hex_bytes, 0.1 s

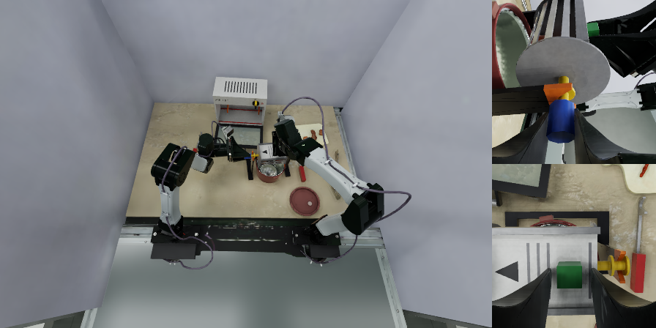R 161 776 490, -7 72 69, 99 1 10, 35. L 23 820 478, 99 0 11, 2 -99 -15, 23. Camera 979, 2 88 47, 100 -2 0

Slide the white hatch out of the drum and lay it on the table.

7FF82C804800800800AC2800800800800800800FFF
